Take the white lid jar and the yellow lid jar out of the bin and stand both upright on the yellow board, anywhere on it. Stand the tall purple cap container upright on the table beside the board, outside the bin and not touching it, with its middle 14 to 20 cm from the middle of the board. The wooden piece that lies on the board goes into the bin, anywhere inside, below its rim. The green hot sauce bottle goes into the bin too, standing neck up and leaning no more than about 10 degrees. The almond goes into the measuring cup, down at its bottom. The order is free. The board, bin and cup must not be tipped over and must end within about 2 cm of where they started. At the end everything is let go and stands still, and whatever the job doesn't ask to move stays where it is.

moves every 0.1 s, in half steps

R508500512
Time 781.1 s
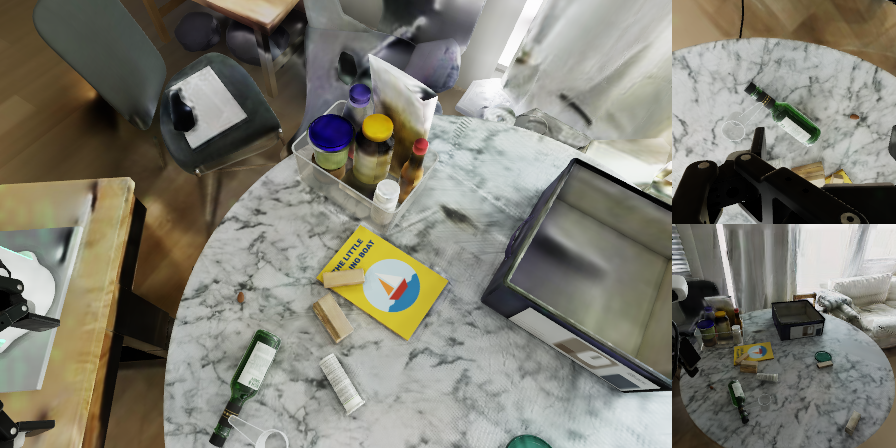C563 R435595258511599502469502595089e313510291

R514502524
R530504550501502497500
R544506572501506497500
R548506576502508496500
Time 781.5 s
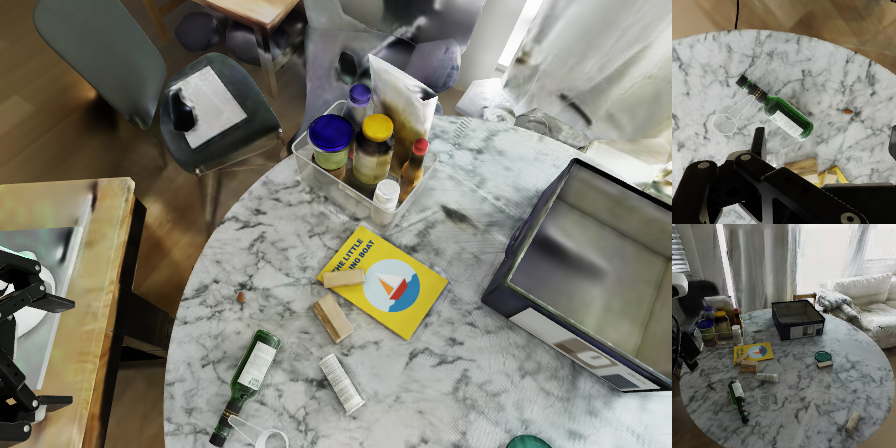C563 R438595264511599501469502595089e315509290

R553508580502508496494
R555508581502508496494
R558508584501508494495
R547508565502508496500
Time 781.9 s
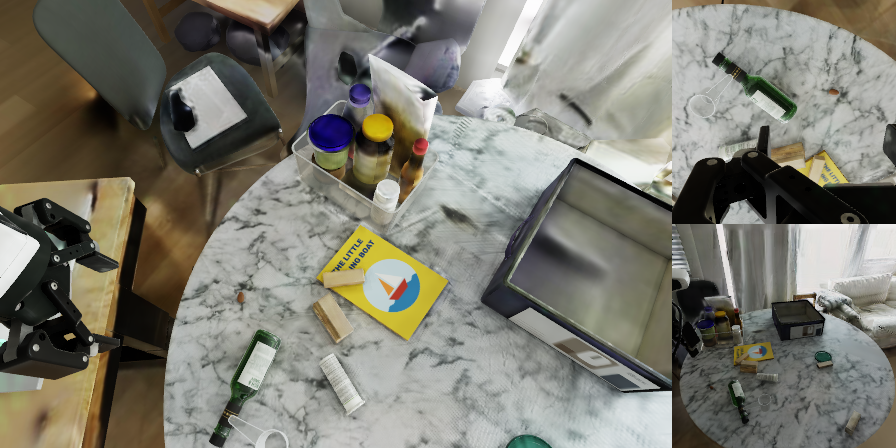C563 R445596276512599501471502596083e319507289

R547506565502508496500
R550504570504508495500
R559502579504508495500
R550500565502508496500
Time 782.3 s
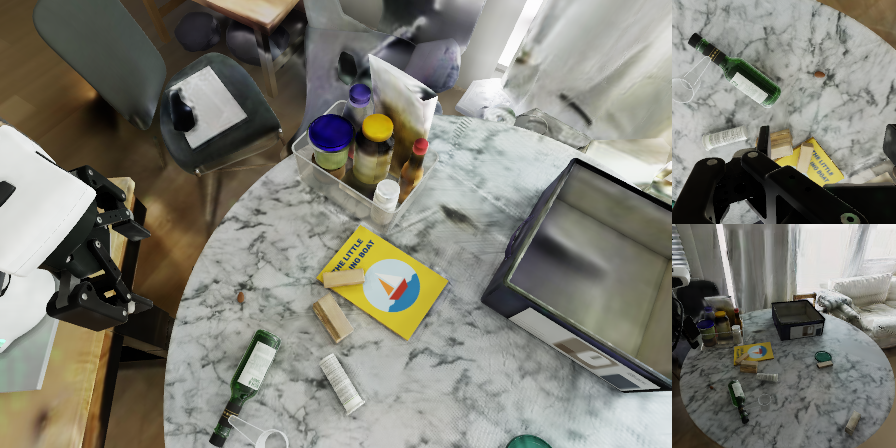C563 R450598286513599502472502596083e324504289

R552500566502508496494
R556500571502508496494
R563500581502508496500
R552500566503508498500
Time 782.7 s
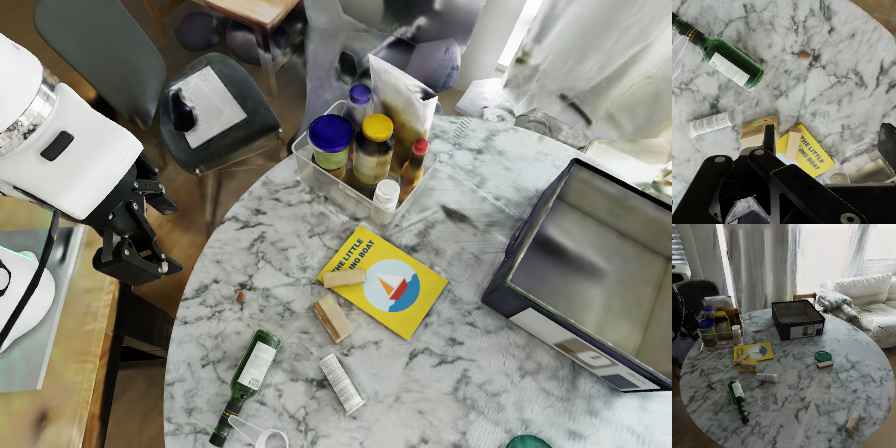C563 R456598296515599501474503597076e330502289

R555500569503508498500
R559500571503508498500
R564500582504508495500
R554500568502508496500
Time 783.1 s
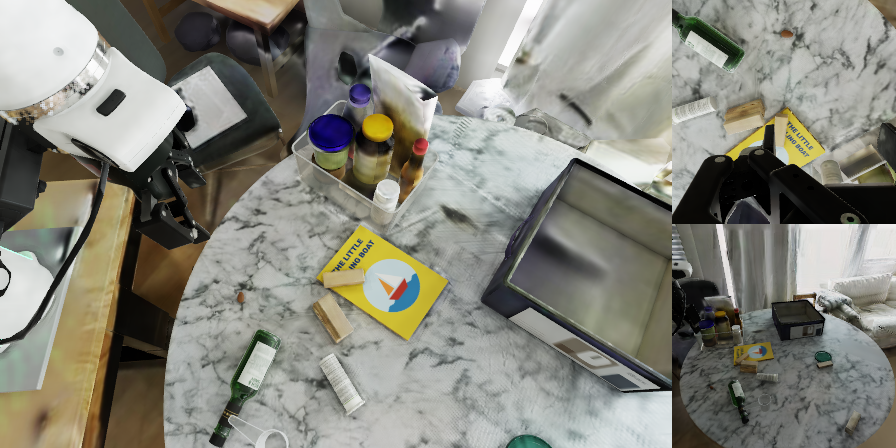C563 R462599306516599501476503597076e337499291

R554504572503508498495
R556504575503508498495
R563502585505508497500
R553502570505508497500
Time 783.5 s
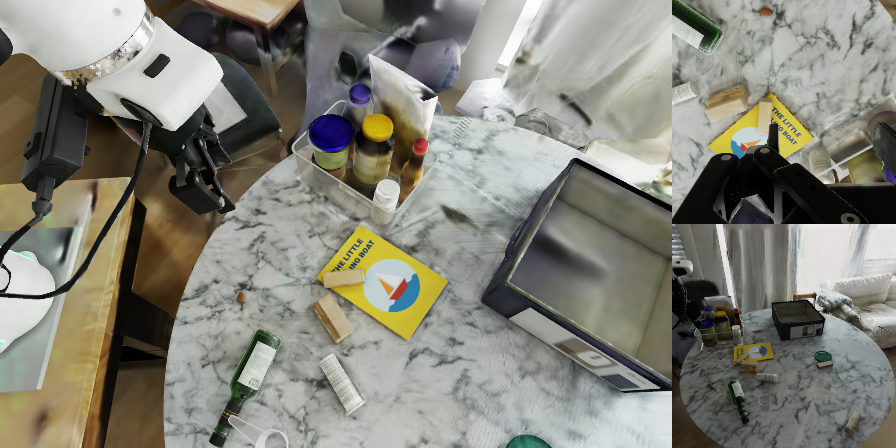C563 R468600316518598501478503598071e344498293

R555502574505508497500
R558502577505508497500
R562502586505508497500
R551502571503506498500
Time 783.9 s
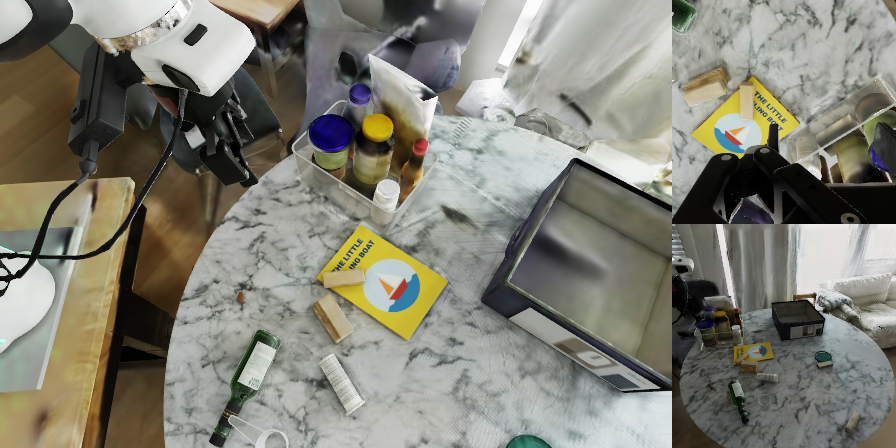C563 R474600326519598502480502598071e352497295

R555506574503508498494
R559506576503508498494
R565506584502508496495
R555506569502506496500
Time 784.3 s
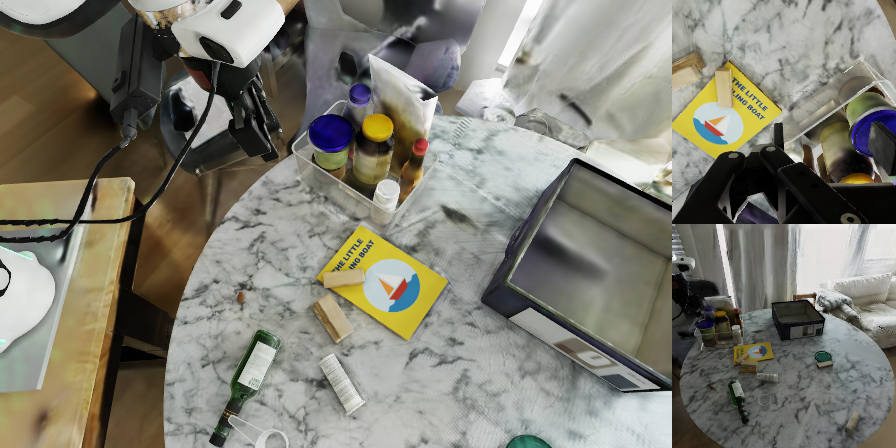C563 R480601336519598503483501598065e360496298

R559510569501506494500
R564512568499506496500
R569514576499508496500
R559510564499506496500
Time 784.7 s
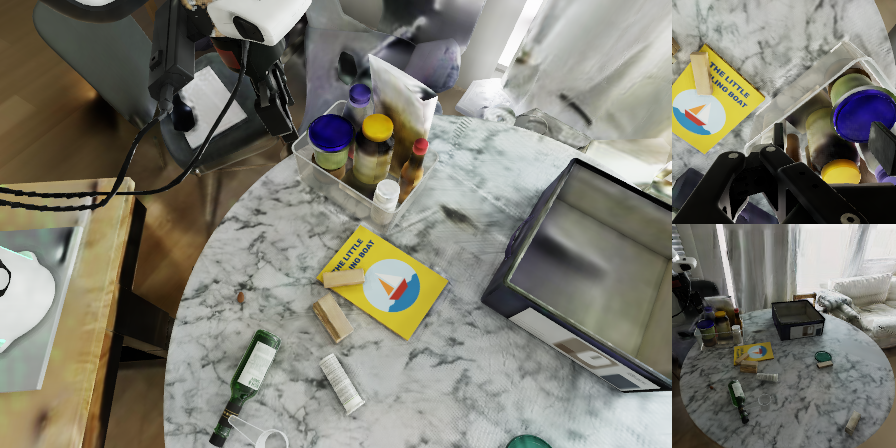C563 R486603346521598502485501599065e369497301

R562514566501506494489
R566518568501506494489
R573520574501508494491
R562516562502506496500
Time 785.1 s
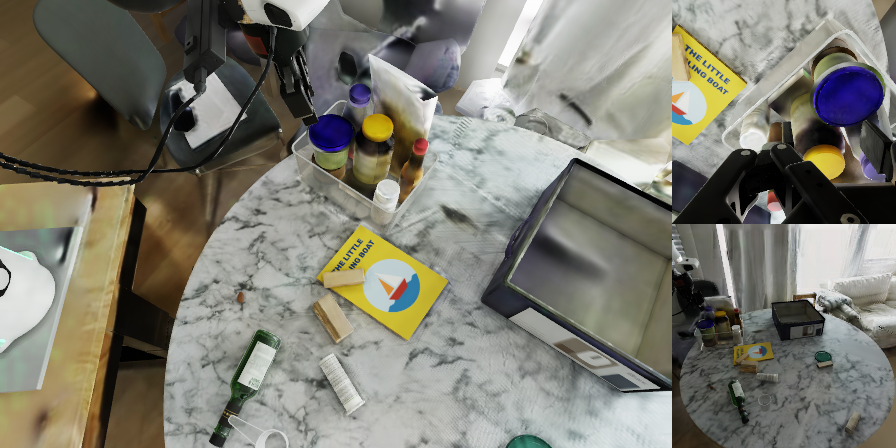C563 R493606355522598502487501599054e378500304

R564520565502506496500
R570522566501506494500
R573524571501506494500
R562522562501506494500
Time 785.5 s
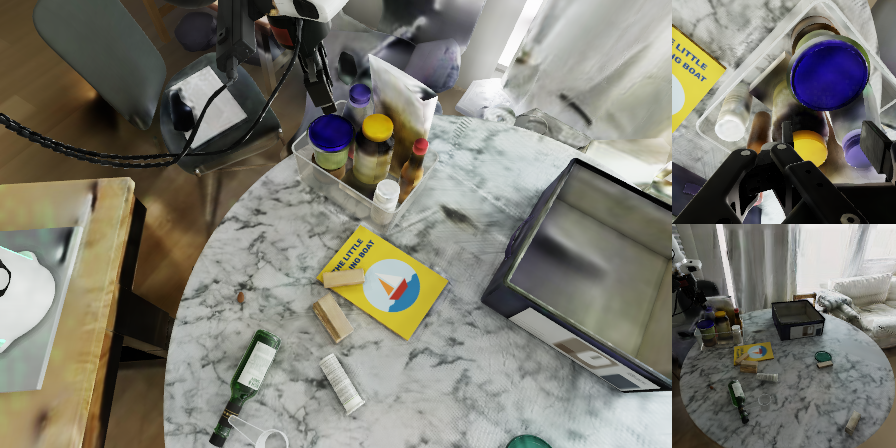C563 R500609363523597502488500599054e388503307

R558520557501506497500
R553516549499506496500
R549512544499506496500
R543510538499506496500
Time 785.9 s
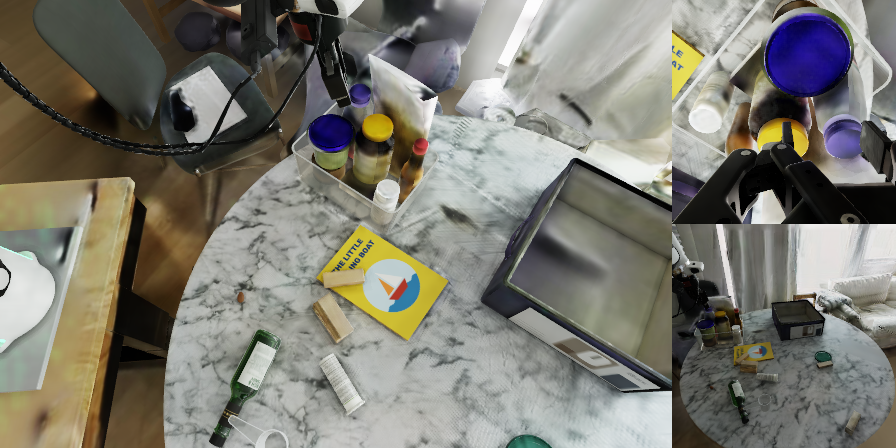C563 R506612370524597503490500599054e395507310

R538508530
R533504523
R526502516
R523500513
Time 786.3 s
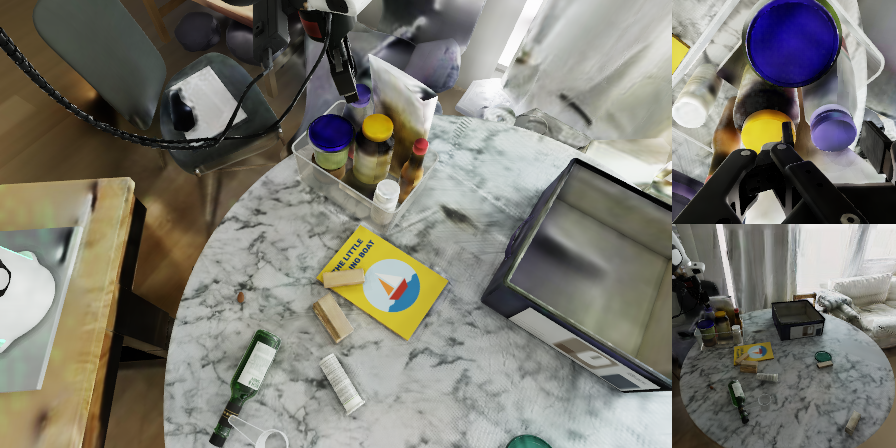C563 R509614374525597503490499600054e398509312

R521500512
R522502514
R522502514
R518502509
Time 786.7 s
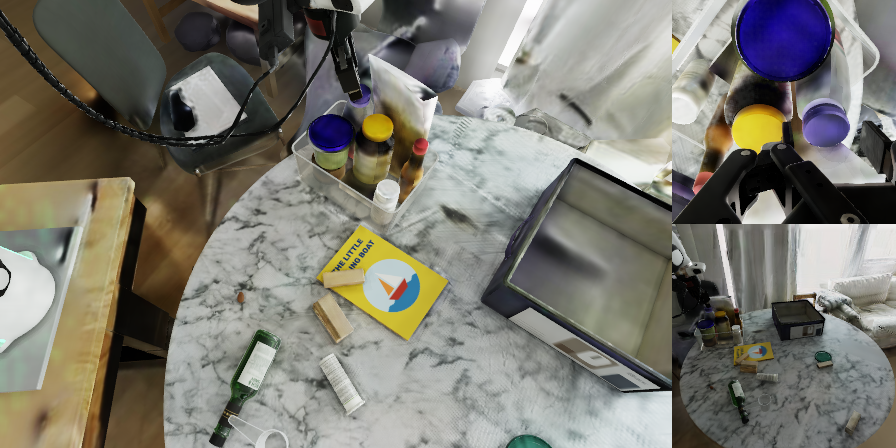C563 R511614376525597504490499600054e400510313

R515500504
R512498499
R511496498
R508496497
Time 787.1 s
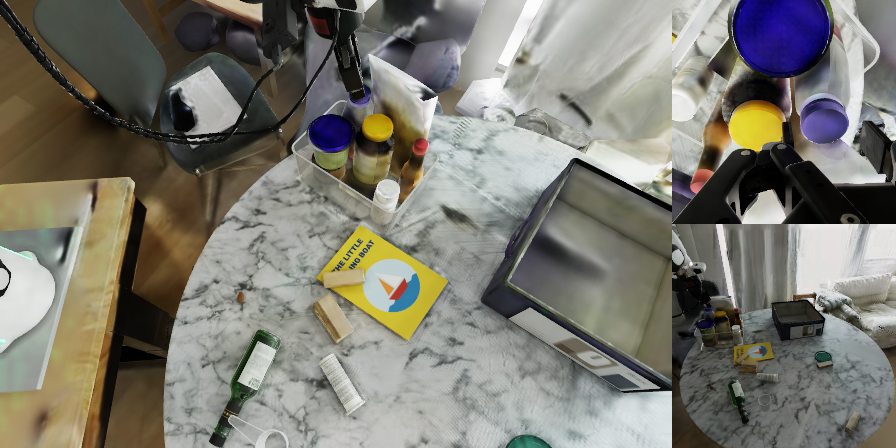C563 R512614376525597503491500600054e401511313

R503498498
hold
hold
hold
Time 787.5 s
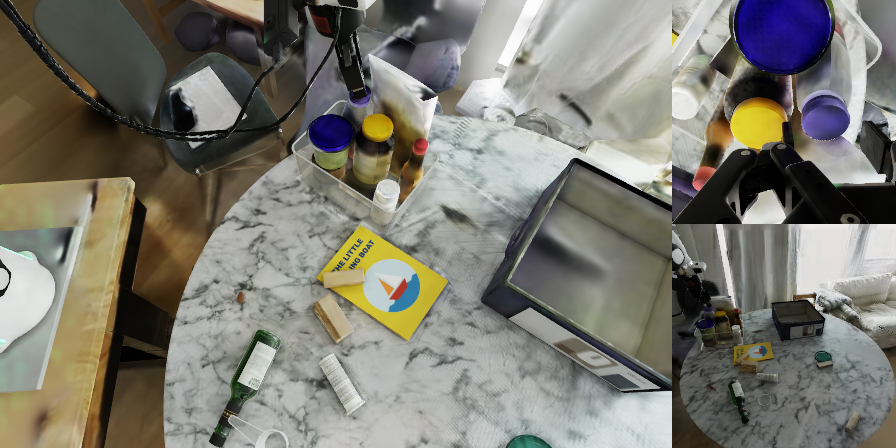C563 R512614376525597502492500600054e401511314

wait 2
R499510503
R500520507
R507534507
R516546509
R523544509
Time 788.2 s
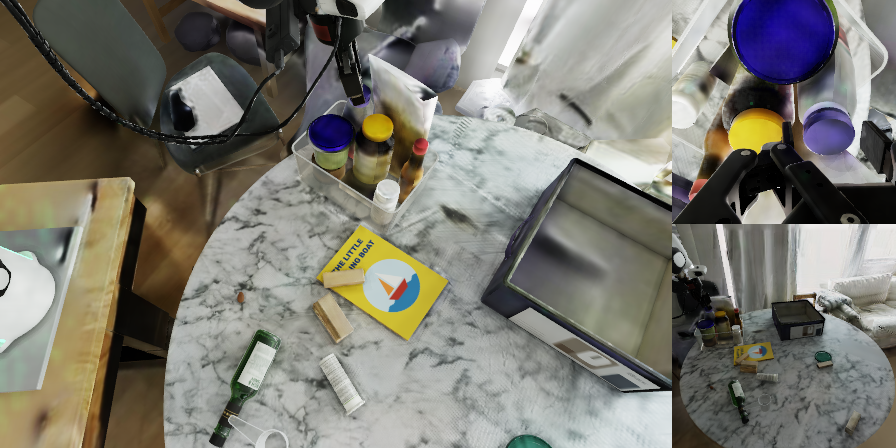C563 R512619376524597500492502600054e403513315

R526538509
R522524511505500497500
R517512510505500494500
R512502511505500494460
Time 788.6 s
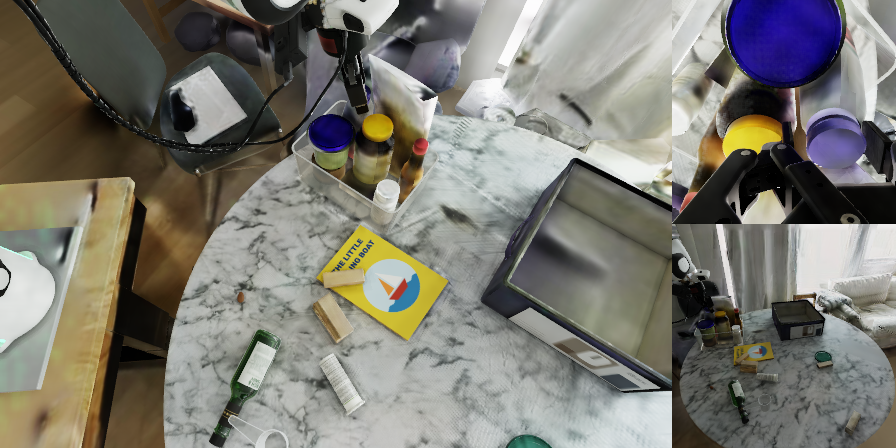C563 R514623376524597500492502600053e406515316

R510498510504500495460
R508498509504498495460
R506500505505498497460
R506504501503500498460
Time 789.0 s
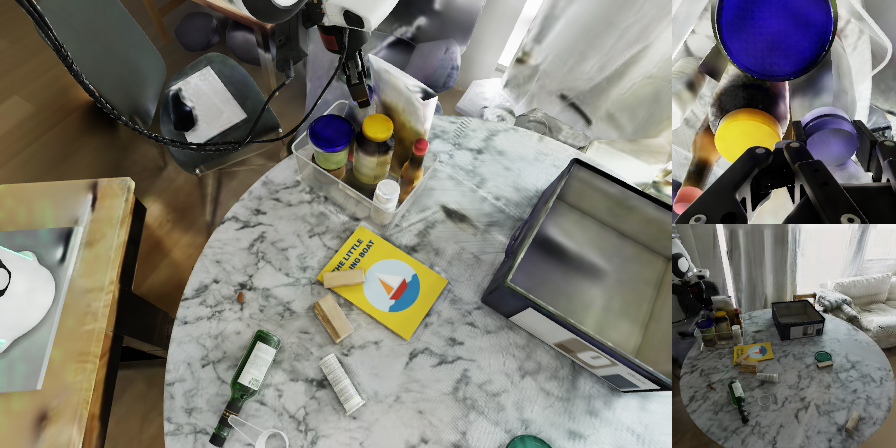C563 R515622378525597501492501600039e406515316

R502506496502500499461
R497494495500500500461
R489484495
R482452495
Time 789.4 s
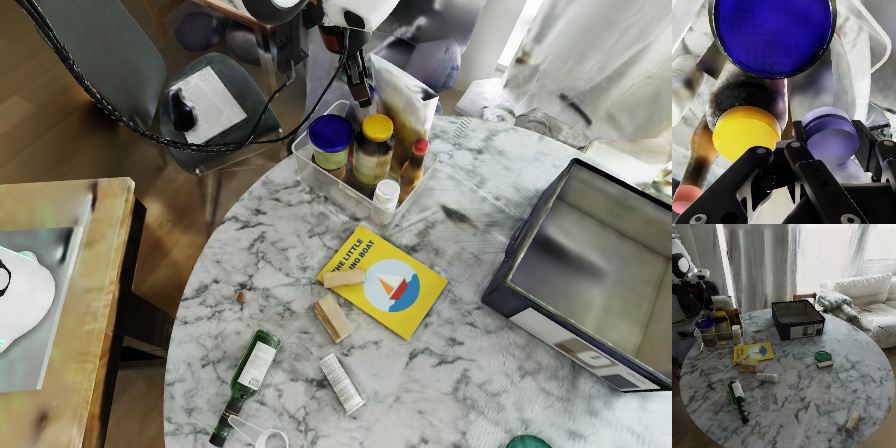C563 R515622378526597502492500600039e406515316

R473418496
R471384496
R468356495
R466344497
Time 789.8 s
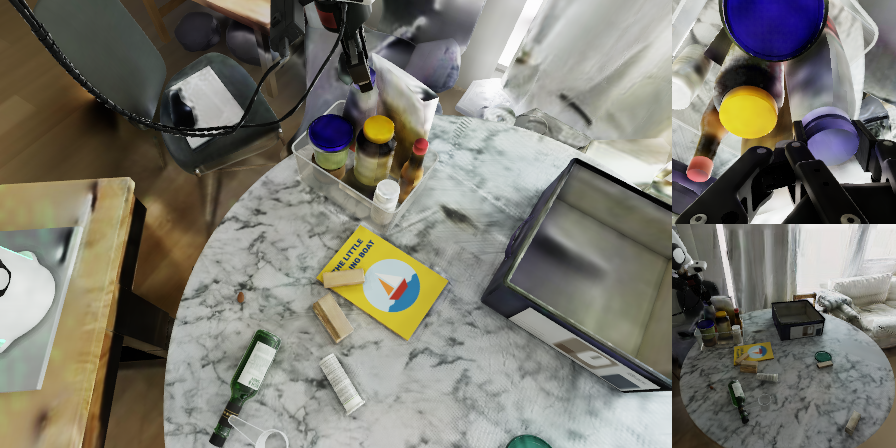C563 R515611378528596501494500600038e402512315

R468342500
R470354502501496504490
R471368503500494507490
R473398504500494507490
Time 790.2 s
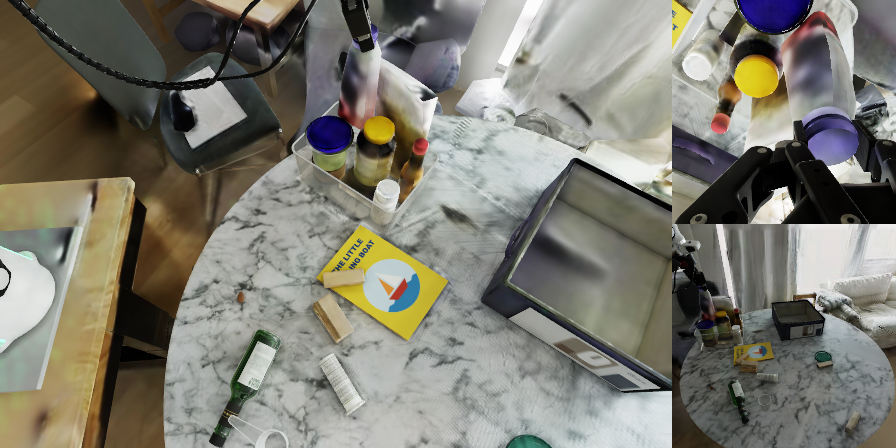C563 R514591377529596501495501600038e395508313

R475424505500494507490
R476452507502494506490
R475470510503492508490
R476478511503492508490
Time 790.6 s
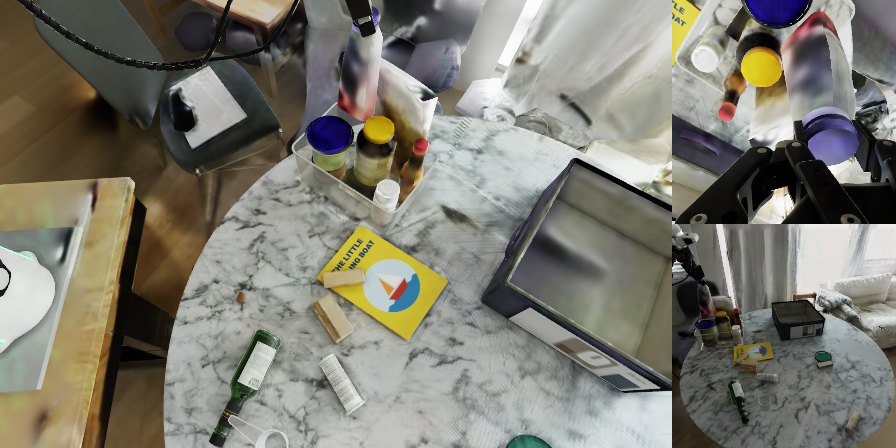C563 R514586377529596500495501600038e394507312

R477478509501492509490
R477478509502494506490
R478476510502494506490
R481478508502494506490
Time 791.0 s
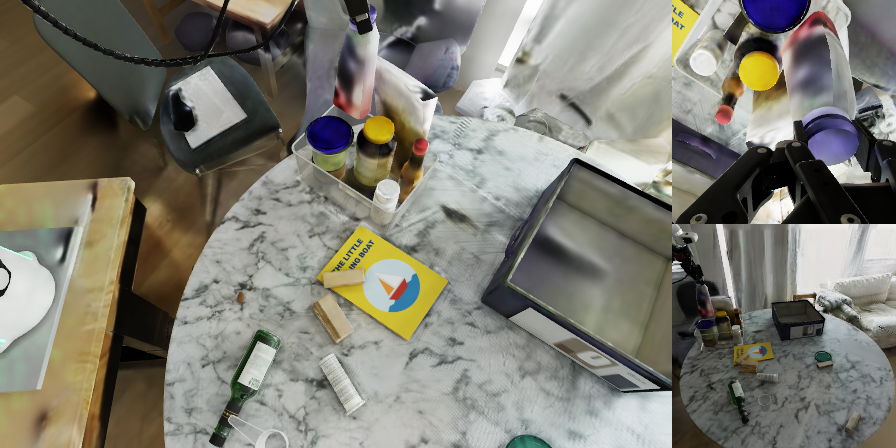C563 R512585378527596501493500600038e394507312

R486482505
R493490500
hold
R502504496
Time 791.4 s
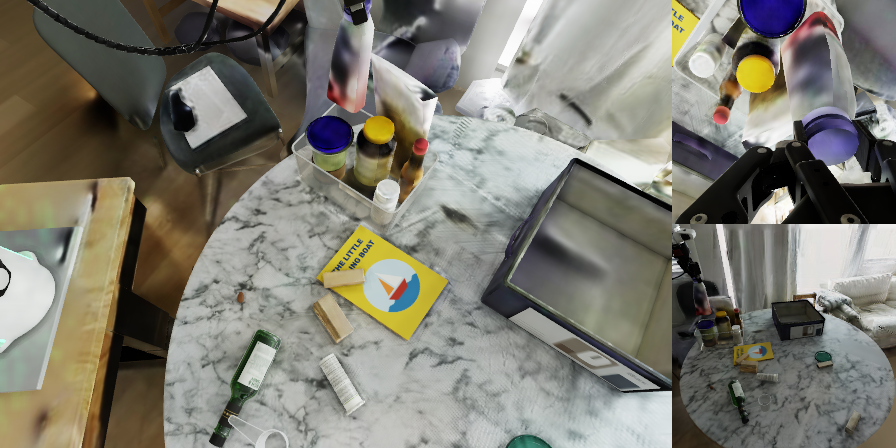C563 R511583378526597502492500600038e393506312

R503506498
R502506499
R501506502
R501506502
R501506502
R501506502
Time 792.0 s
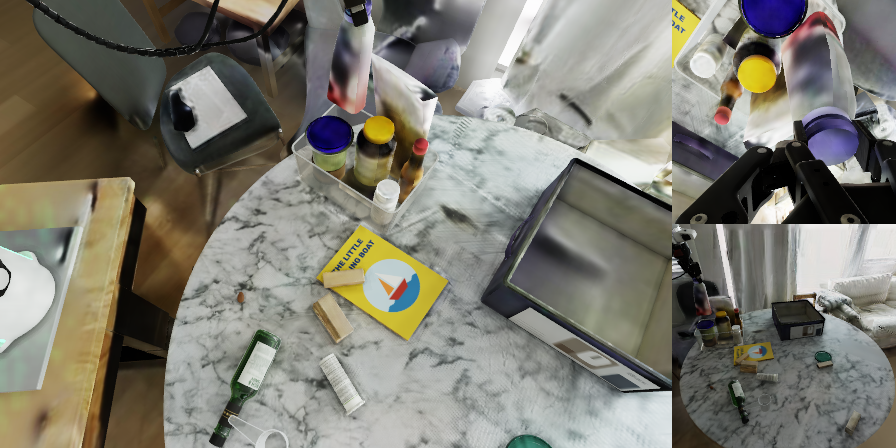C563 R511583378525597502492500600038e393506312

R501504502
hold
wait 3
R500488493
R498478487
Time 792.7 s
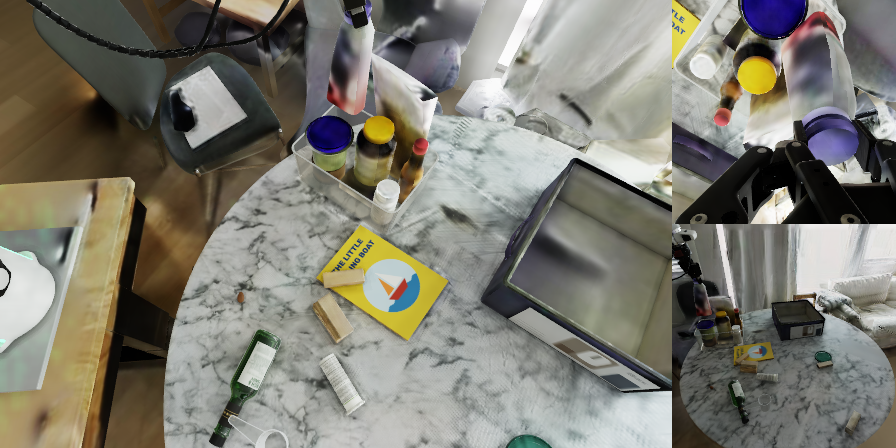C563 R511584378525597502492500600038e393506312

R500456461
R500432437
R507432415
R513442402
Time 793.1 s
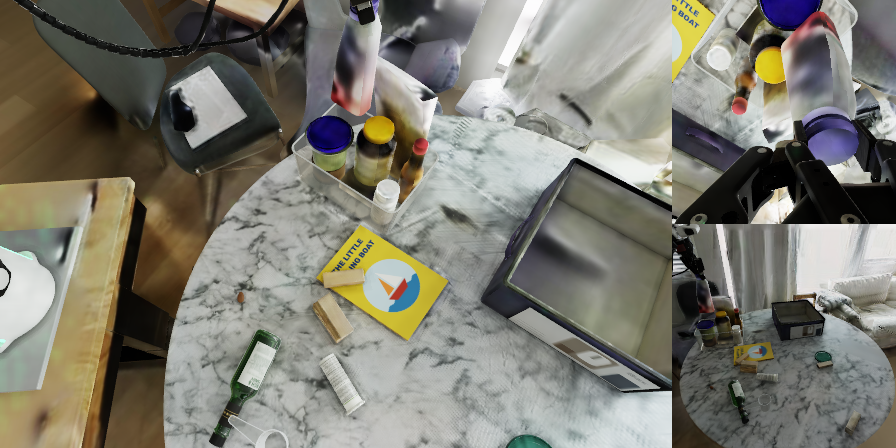C563 R513577370526597503492499600038e391505309

R517458401
R524480404
R528494406
R530502409
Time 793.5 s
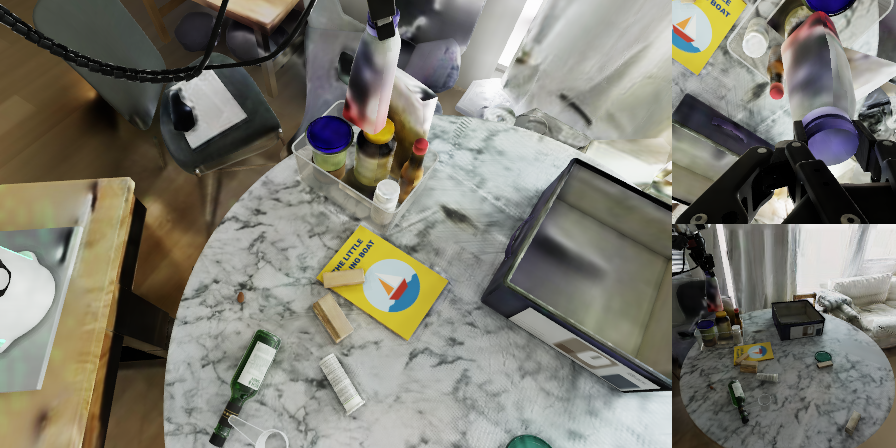C563 R518574356526597502492500600038e390504306

R534504411
R538508414
R542510416
R547512417
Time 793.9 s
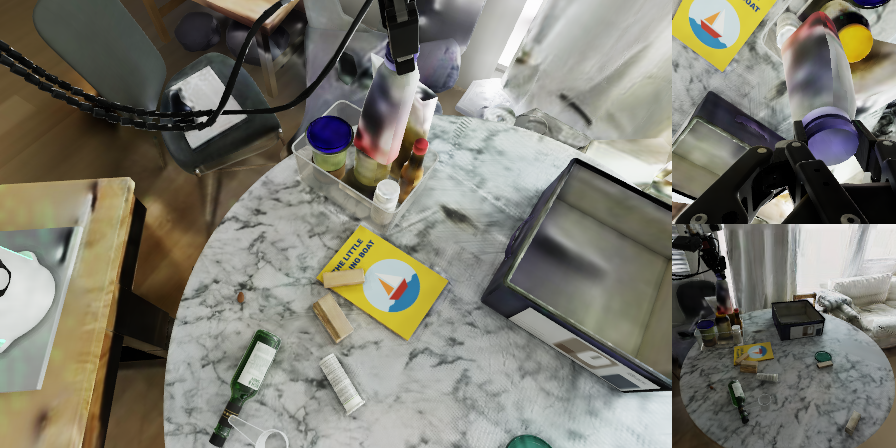C563 R523575342524597501493500600038e391504304

R553510418
R558508422
R566514426
R572520431
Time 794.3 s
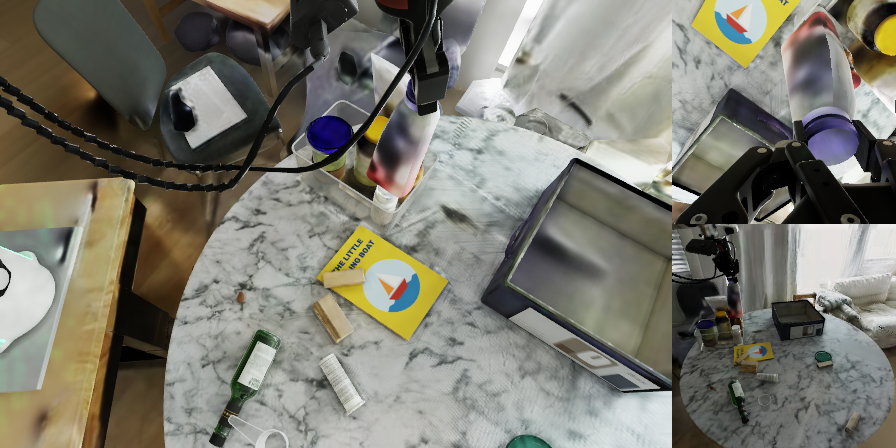C563 R528577328524597501493500600038e395505301

R577526435
R580540450
R583552465
R583560477
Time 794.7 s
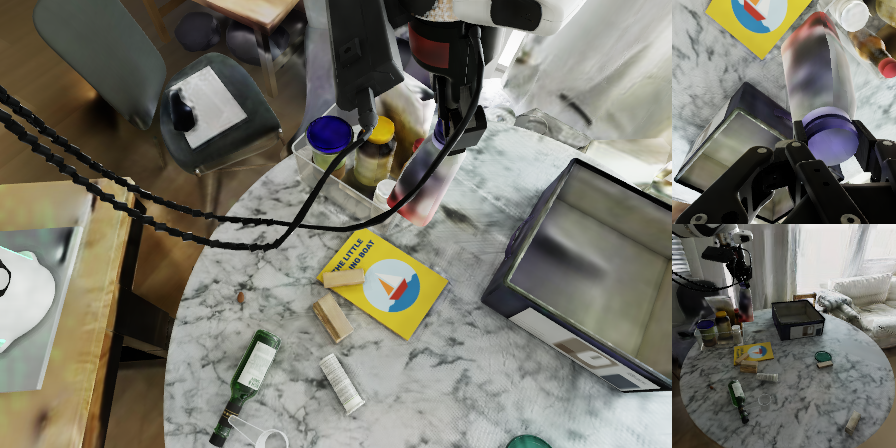C563 R537584320524597502493500600038e402509300

R581570495
R579574509
R576576518
R573576525
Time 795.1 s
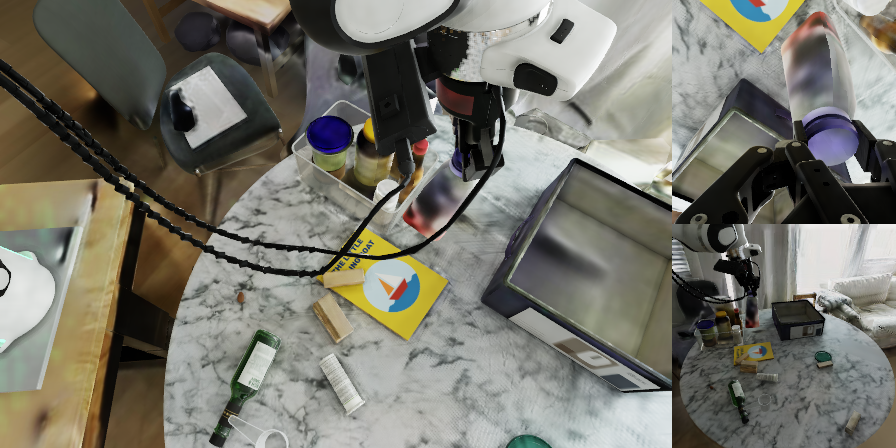C563 R545596320523597502492499600038e411516301

R572576531
R569574533498500494490
R565574531498500494490
R560568527498502494490
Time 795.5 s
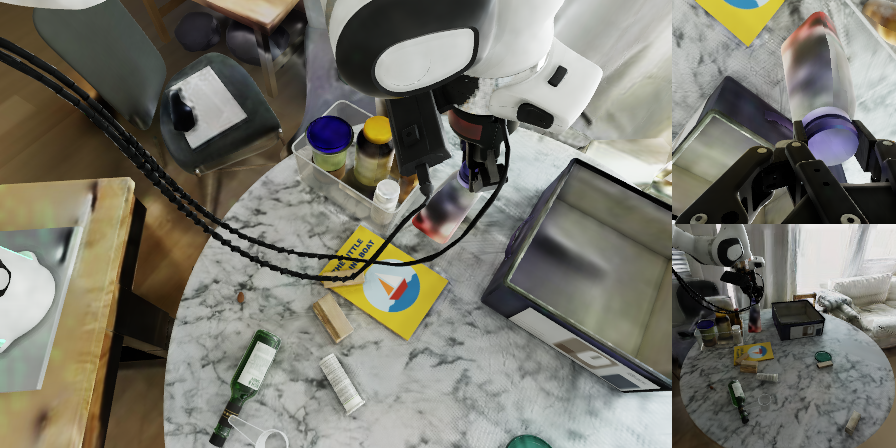C563 R551608324523597504491498600038e418524302

R551554521497502495490
R543546514495502493490
R537536511495504493490
R533530509495504493490
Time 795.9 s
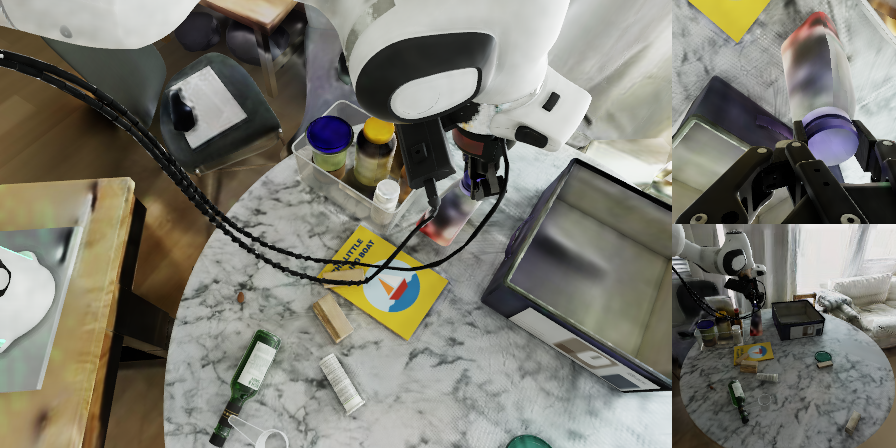C563 R555617326523597504490498600038e423529303

R529526507495504493490
R526520506495504493490
R525516505495504493490
R521514502494504495490
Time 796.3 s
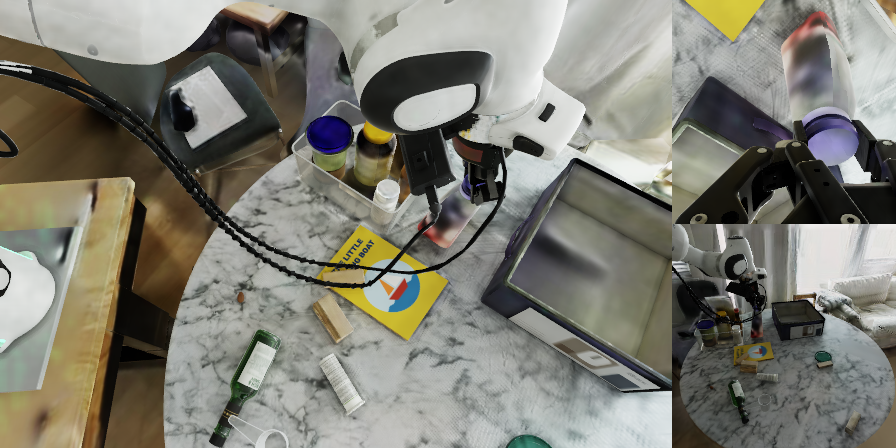C563 R556620327523597505490498599038e425531303

R521514502494504495490
R518516502494504495490
R518514502495504493490
R518508502495504493490
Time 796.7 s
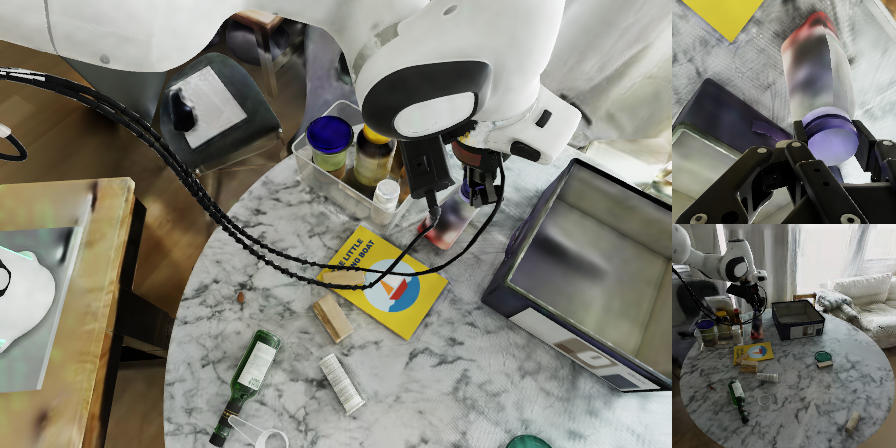C563 R557623327523597505490498599038e425533304

R517504500494504495490
R514500500495504496490
R514498500495504496490
R514500500495504496490
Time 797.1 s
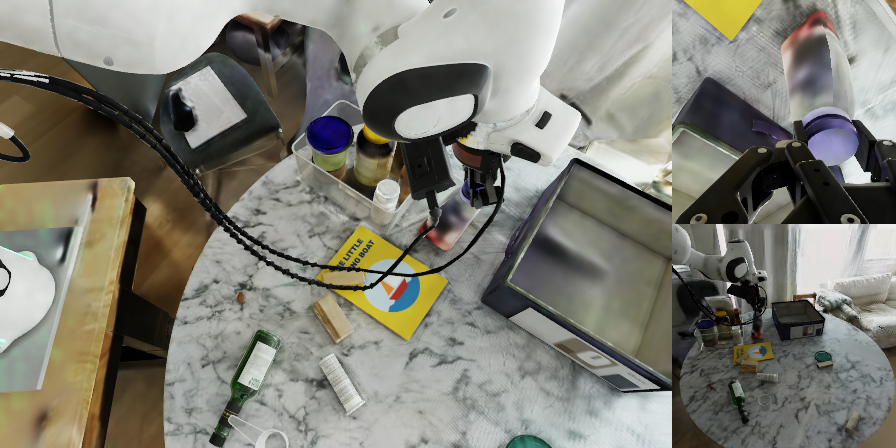C563 R557623327524597504491498600038e426533304

R513500501495504496490
R509502503495502496490
R507500500
R503500498
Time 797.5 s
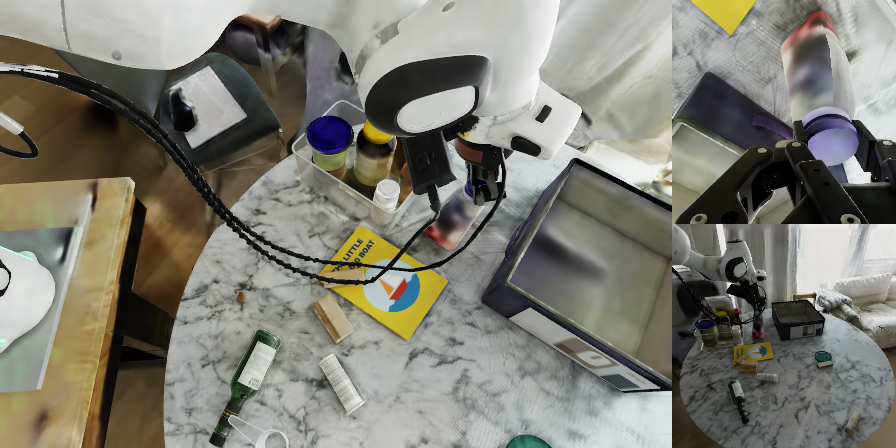C563 R558623328525597502492500600038e426534305

R501500494
R501500494
hold
hold
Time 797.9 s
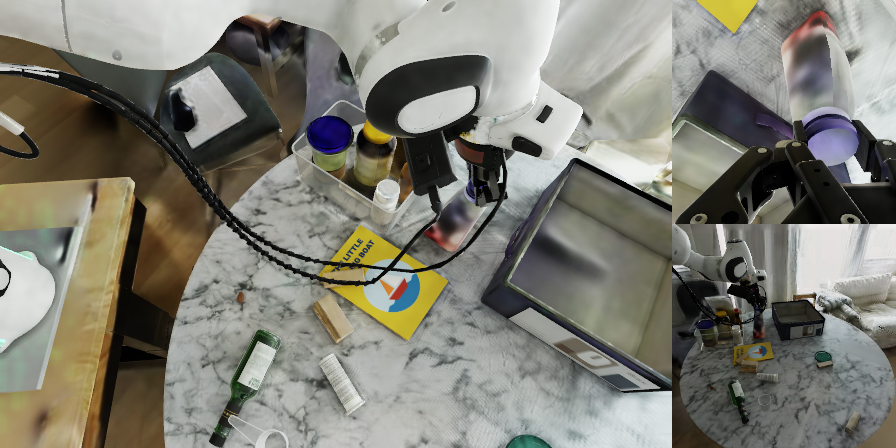C563 R559623327526597501492501600038e426534305

hold
hold
R498502501503500501516
R498502501503500501516
R498502501503500501516
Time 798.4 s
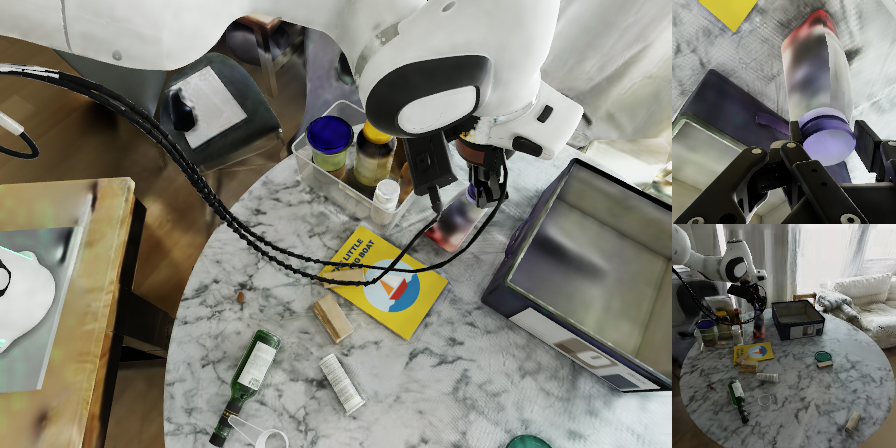C563 R559623327526596501492501600048e426534305

R496504501501500502510
R491492501
R488482503
R468456507501498502500
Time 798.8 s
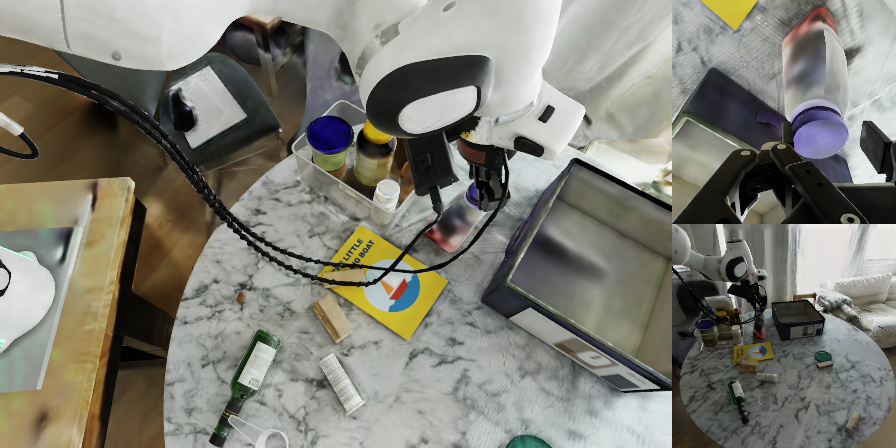C563 R559622327527596501492501600054e425533305

R449432511501496504500
R422426517500490507500
R394430522500486510500
R385446520498484511500
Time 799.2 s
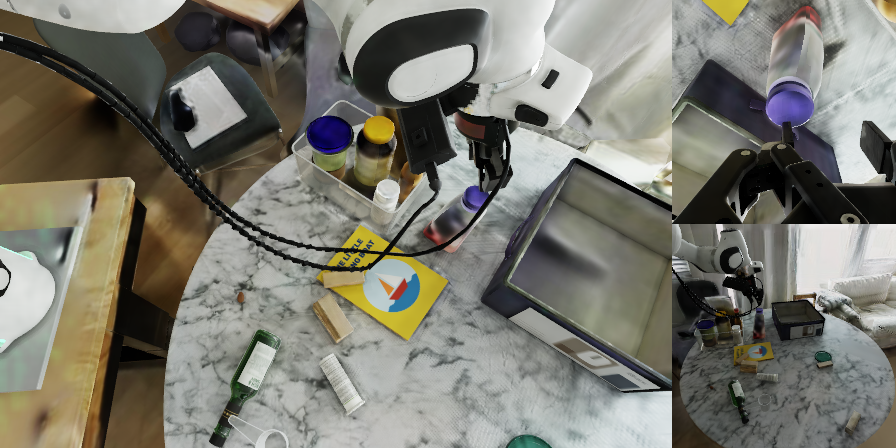C563 R555612330528596503490500599054e421527305

R379472529497482514508
R377492541496480515508
R381504545496478515506
R389518554496478515509
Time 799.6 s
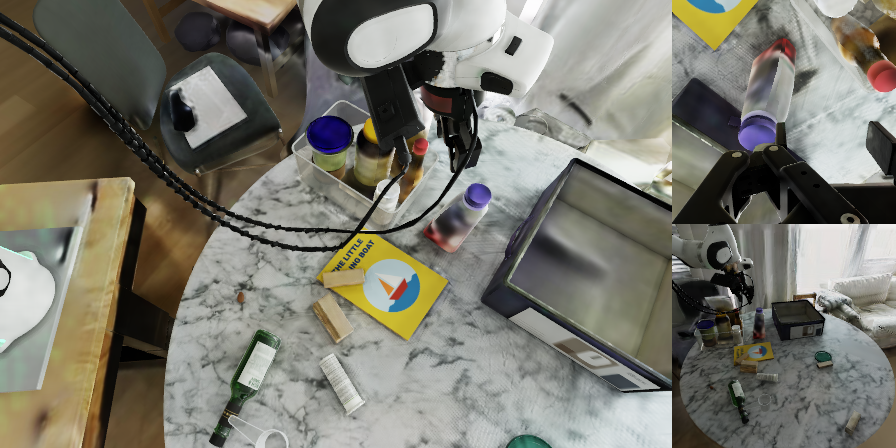C563 R544610337524597505483499598062e414520306

R398524560495478513509
R405528560495478513509
R412532563495478511500
R418532561494478509500
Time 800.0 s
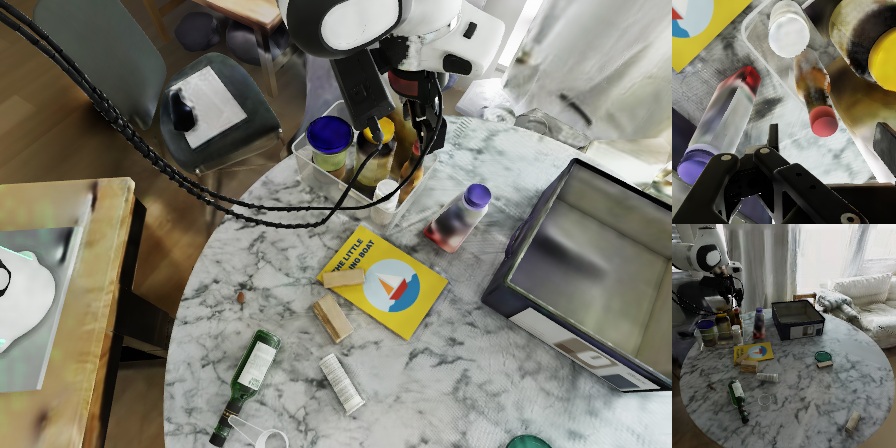C563 R534614349518598506474499597071e412518308

R428530554496480508500
R441520538496484505500
R450516530496486505500
R457512522497488502500
